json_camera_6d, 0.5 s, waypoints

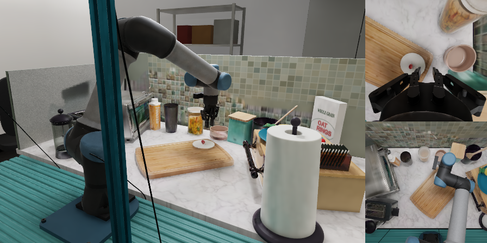R 142 11 1318, 0 96 30, 67 -22 71, 34. Camera 527, 0 -95 -30
{"arm": {"position": [0.142, 0.011, 1.318], "rotation": [-0.738, -0.200, 0.644, 0.674, -0.218, 0.705], "gripper": 0.034}}

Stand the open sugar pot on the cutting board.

{"arm": {"position": [0.179, 0.020, 1.392], "rotation": [-0.801, -0.186, 0.569, 0.598, -0.235, 0.766], "gripper": 0.034}}
